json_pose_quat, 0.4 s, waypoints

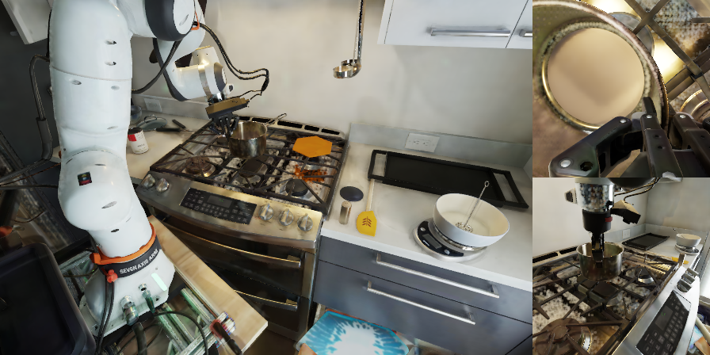R 519 259 157, 13 -5 -99, -89 43 -14, 10. Camera -65 -522 661, 57 56 -60, 68 -73 -3
{"arm": {"position": [0.519, 0.259, 0.157], "rotation": [0.043, -0.531, 0.845, -0.057], "gripper": 0.010}}

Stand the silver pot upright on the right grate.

{"arm": {"position": [0.518, 0.255, 0.170], "rotation": [0.043, -0.532, 0.843, -0.064], "gripper": 0.000}}
